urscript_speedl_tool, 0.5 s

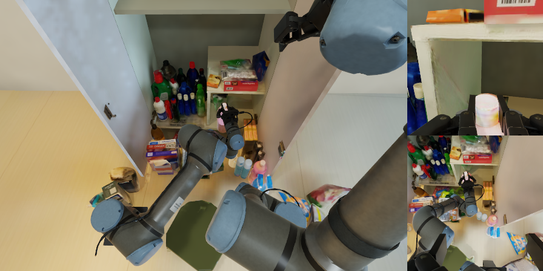R 205 305 414, -1 88 47, 100 1 0, 88. L 107 1061 884, -16 14 98, 99 0 17, 25. Camera 1474, -2 85 53, 100 2 0

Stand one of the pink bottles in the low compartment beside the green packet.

speedl(in_tool([0.000, 0.000, 0.000, 0.00, 0.00, 0.00]), a=5) # right
rq_move(0) # right
speedl(in_tool([0.011, 0.004, 0.149, 0.00, 0.00, 0.00]), a=5) # left
rq_move(255) # left
